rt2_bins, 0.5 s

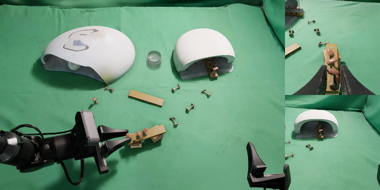R 175 -296 151, 96 3 -29, 5 -100 5, 100. L 231 32 76, 30 -91 -27, -95 -32 2, 15. Camera -1 -13 681, 50 0 -86, -1 -100 0

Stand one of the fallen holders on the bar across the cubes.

0 128 128 128 128 128 128 0 131 121 120 128 128 130 225
